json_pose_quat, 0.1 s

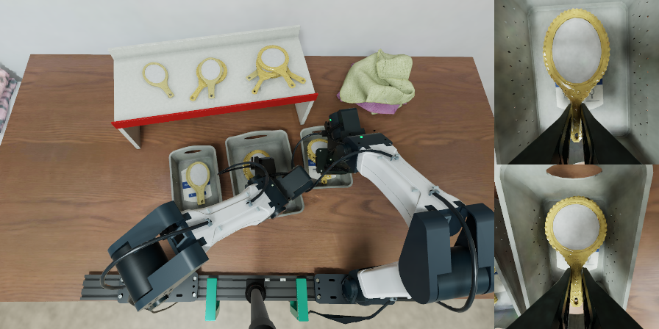R 327 -204 58, 21 -1 -98, 2 -100 1, 18. L 254 -19 40, 38 3 -93, 12 -99 2, 15. Camera 65 34 792, 34 -1 -94, 1 -100 1
{"right": {"position": [0.327, -0.204, 0.058], "rotation": [0.004, 0.995, 0.009, 0.104], "gripper": 0.018}, "left": {"position": [0.254, -0.019, 0.040], "rotation": [0.001, -0.979, -0.063, -0.192], "gripper": 0.015}}

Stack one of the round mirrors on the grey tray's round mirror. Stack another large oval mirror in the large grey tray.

{"right": {"position": [0.317, -0.205, 0.027], "rotation": [0.017, 0.997, 0.007, 0.070], "gripper": 0.014}, "left": {"position": [0.254, -0.017, 0.038], "rotation": [-0.002, -0.981, -0.064, -0.183], "gripper": 0.038}}
